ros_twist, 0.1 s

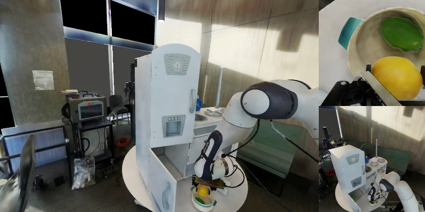R 520 -30 67, 7 -4 -100, 62 78 1, 69. Camera 44 492 747, 88 -40 -24, -41 -91 3

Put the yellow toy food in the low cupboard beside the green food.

twist: {linear: {x: 0.060, y: 0.081, z: 0.107}, angular: {x: -0.05, y: -0.31, z: 0.35}}
gripper: {position: 0.029}
